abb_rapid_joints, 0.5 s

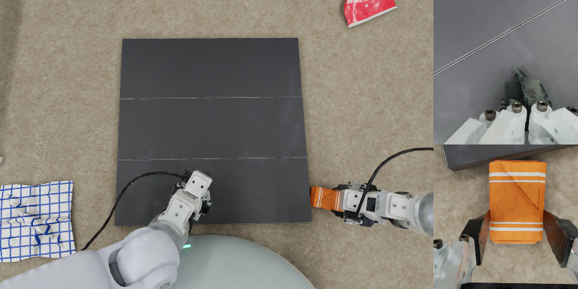R joints -53 25 -36 83 12 -8 -25, 236 -343 24, 10 28 -95, 96 -29 1, 51. L joints 42 -62 57 -85 -56 15 -34, 325 -27 26, 48 -35 -81, -58 -81 0, 0. Camera 287 -38 732, 17 -3 -99, -9 -100 2
T_ROB_R: MoveAbsJ [-53.2,25.5,-36.3,83.4,11.9,-8.5,-24.6], vmax, fine, tool0;
T_ROB_R: g_MoveTo 51.1;
T_ROB_L: MoveAbsJ [41.7,-61.9,57.1,-84.8,-55.8,14.8,-34.0], vmax, fine, tool0;
T_ROB_L: g_MoveTo 0.0;

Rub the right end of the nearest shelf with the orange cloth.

T_ROB_R: MoveAbsJ [-57.4,24.9,-33.6,85.3,11.0,-8.4,-24.1], vmax, fine, tool0;
T_ROB_R: g_MoveTo 10.2;
T_ROB_L: MoveAbsJ [41.9,-61.7,57.3,-84.4,-56.0,15.3,-34.0], vmax, fine, tool0;
